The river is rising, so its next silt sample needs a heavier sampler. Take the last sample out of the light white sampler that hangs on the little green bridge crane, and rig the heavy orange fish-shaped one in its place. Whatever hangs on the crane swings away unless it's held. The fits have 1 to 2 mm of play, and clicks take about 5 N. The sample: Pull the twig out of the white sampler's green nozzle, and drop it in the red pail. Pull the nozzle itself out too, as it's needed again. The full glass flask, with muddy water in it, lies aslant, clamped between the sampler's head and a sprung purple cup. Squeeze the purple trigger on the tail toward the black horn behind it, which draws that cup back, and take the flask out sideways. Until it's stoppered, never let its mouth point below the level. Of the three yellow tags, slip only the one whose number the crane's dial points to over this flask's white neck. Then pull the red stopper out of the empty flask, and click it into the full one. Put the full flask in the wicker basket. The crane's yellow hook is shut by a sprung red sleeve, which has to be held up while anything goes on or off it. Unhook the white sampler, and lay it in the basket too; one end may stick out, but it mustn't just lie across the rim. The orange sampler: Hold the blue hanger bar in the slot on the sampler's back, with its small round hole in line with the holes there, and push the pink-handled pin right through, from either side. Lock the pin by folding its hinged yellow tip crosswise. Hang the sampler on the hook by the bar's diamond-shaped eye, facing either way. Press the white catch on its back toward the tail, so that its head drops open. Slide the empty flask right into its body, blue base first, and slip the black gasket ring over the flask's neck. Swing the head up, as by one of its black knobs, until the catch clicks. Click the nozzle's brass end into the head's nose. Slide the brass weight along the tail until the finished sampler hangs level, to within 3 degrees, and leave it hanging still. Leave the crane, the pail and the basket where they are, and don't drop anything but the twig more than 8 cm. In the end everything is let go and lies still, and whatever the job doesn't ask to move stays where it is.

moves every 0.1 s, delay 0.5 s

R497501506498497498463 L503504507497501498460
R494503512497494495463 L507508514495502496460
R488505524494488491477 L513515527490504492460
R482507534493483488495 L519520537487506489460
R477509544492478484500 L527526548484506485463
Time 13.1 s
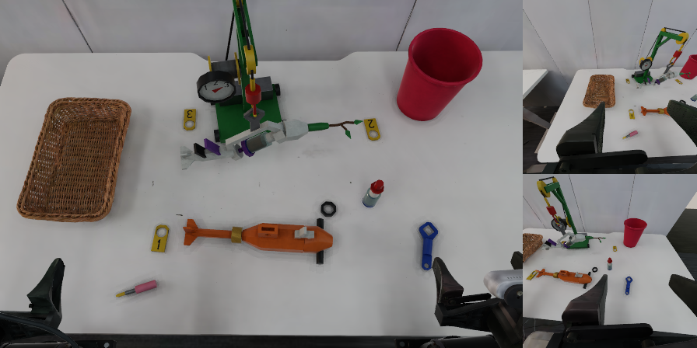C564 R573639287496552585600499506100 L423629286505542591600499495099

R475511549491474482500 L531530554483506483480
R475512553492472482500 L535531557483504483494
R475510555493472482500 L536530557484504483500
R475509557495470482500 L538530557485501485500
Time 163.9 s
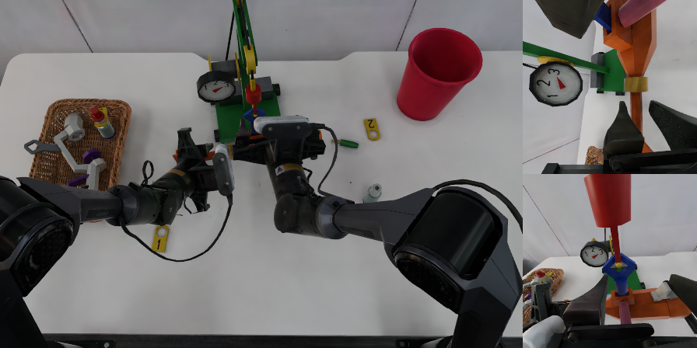C564 R504665361481532593598516515098 L474689355529563572515571431040

hold
hold
R500500499500500500473 L500500500500500500460
R500500499500500500473 L500500500500500500460
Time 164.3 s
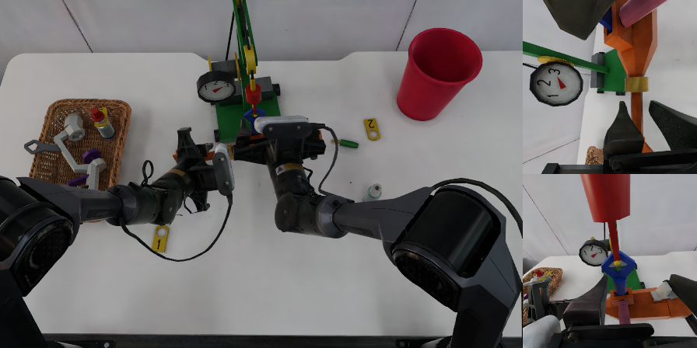C564 R504666361481533592598516515098 L474689355529563572515571431040

R500500499500500500486 L500500500500500500475
L500501499500500500485
L500501499500500500485
L500501499500500500485
R500501499
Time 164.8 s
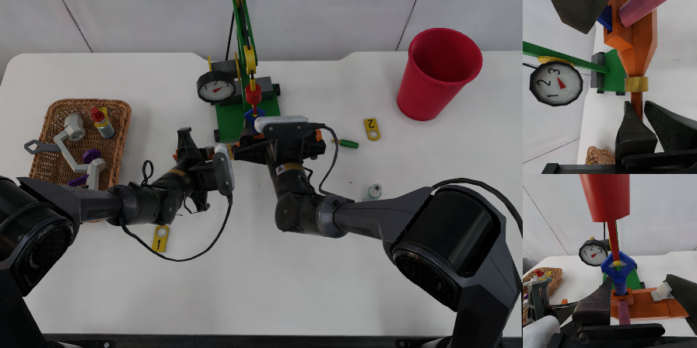C564 R504666362480533593598516515080 L474689355529563572515571431020

R498501499
R497501499
R496500500
R496500500
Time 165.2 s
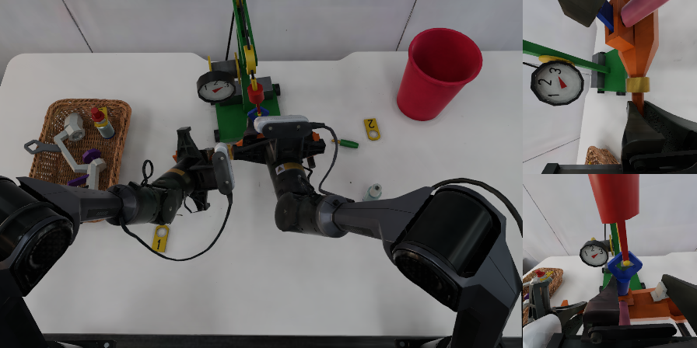C564 R504665362480532593598516515073 L474689355529563572516571431016

R497500500
R497500499
R497500500
R497500500
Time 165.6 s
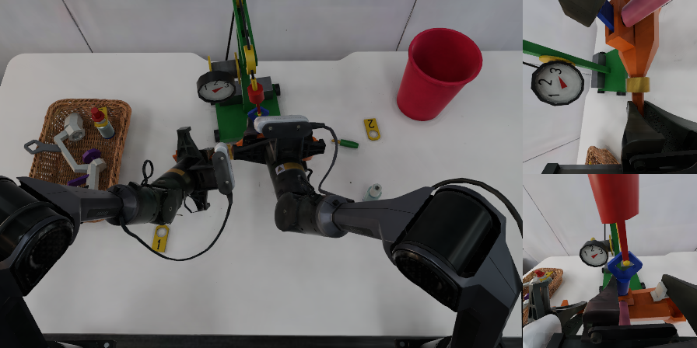C564 R504666362481532593598516515073 L474688355529563572516571432016

R497500500
R498500499
hold
hold
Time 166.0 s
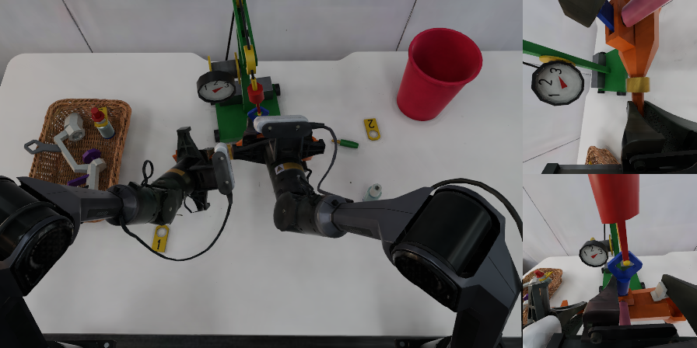C564 R504666362481533593598516514073 L474688355529563572516571432016

hold
R499500499500500500523
R499500499500500500523
R499499500500500500512
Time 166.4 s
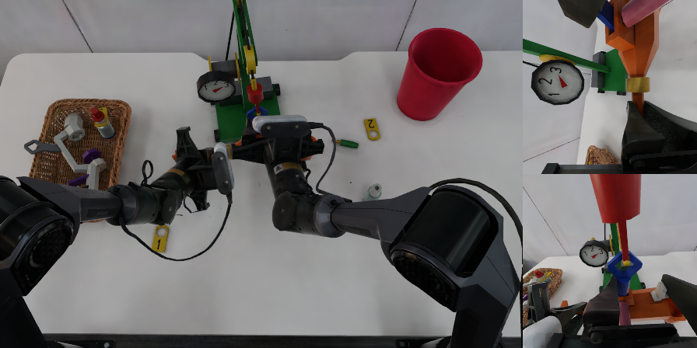C564 R503666362481533593598516514073 L474689355529563572516571432016

R500498501
R502498502
R502498502
R502498502
R504496494
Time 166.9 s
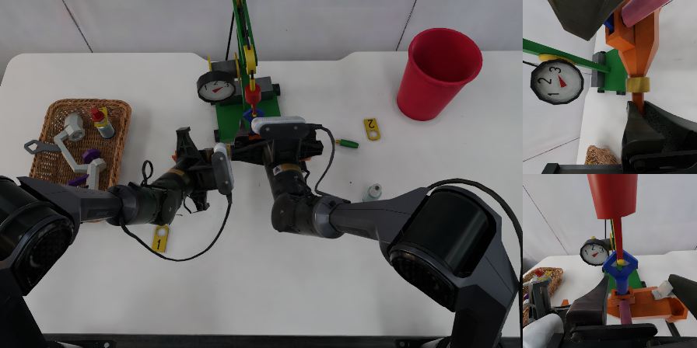C564 R503666361481533592598516514095 L474689355529563572516571432016

R507493487
R514493478
R519493473499500499500
R531501475496500497500
R539509478494499496500
R550520478490498494500
R558527477487498493500
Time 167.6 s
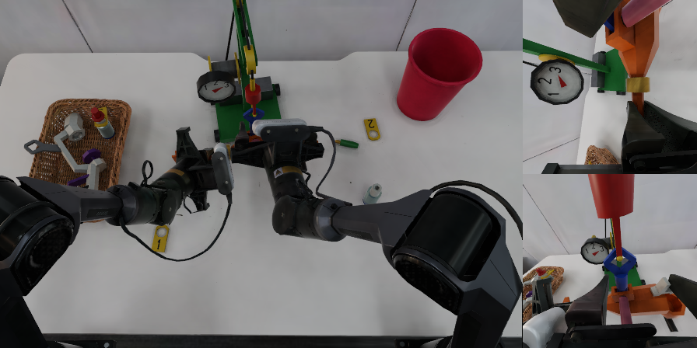C564 R503666360481534592598516514096 L474689355529563572516571432016

R562529476486497492500
R563530475486496492500
R562530475486496492500
R561530474485496492500
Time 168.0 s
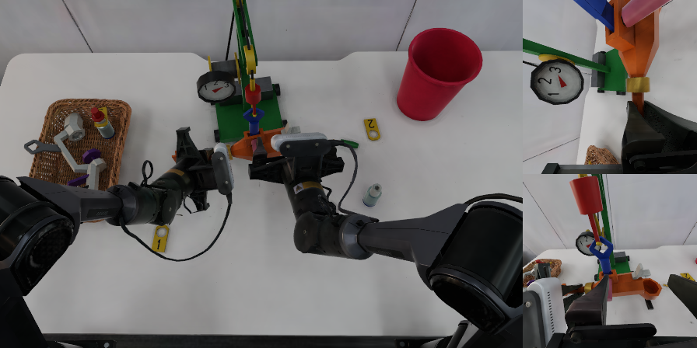C564 R513667351482539590598514514096 L474689355529563572516571432016

R553526476487496493500
R547524478488496494500
R534518482491496495500
R525513486493497496500
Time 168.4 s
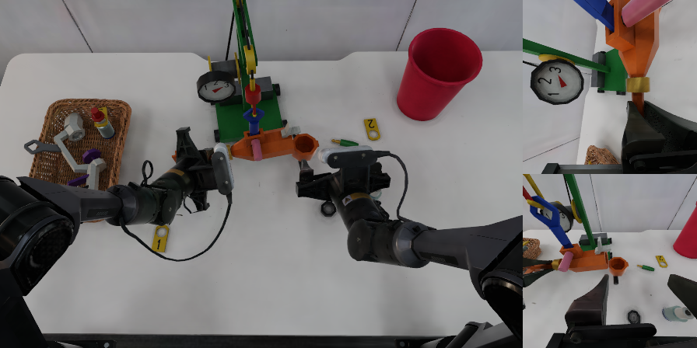C564 R535676343484555582599508514096 L474689355529563572516571432016

R514507490496498497500
R507504494
R502502495
R501501496
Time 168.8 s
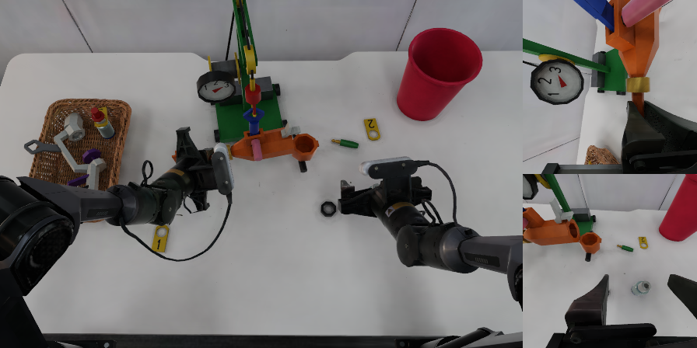C564 R553685337487567573599503515096 L474689355529563572516571432016

R501501496
R501501496
R501501497
R501500498
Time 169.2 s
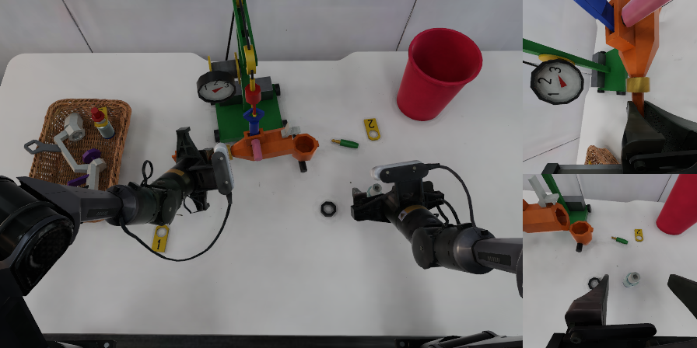C564 R558687335488571570599501517096 L474689355529563572516571432016

hold
hold
hold
hold
R502489494500500501460
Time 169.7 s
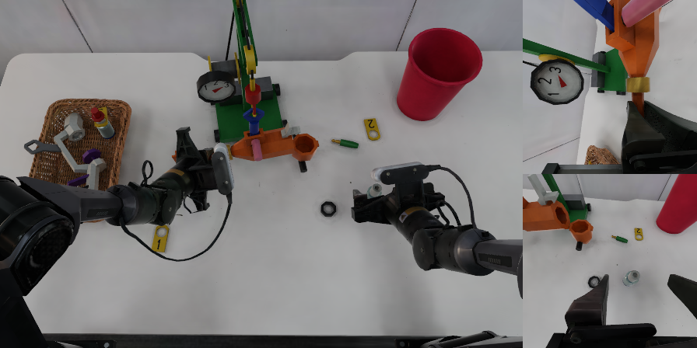C564 R558687334488571569599501517096 L474689355529563572516571432016

R503479489500500501460
R502489494500500500461
R501506501499500500480
R500515506499500500493
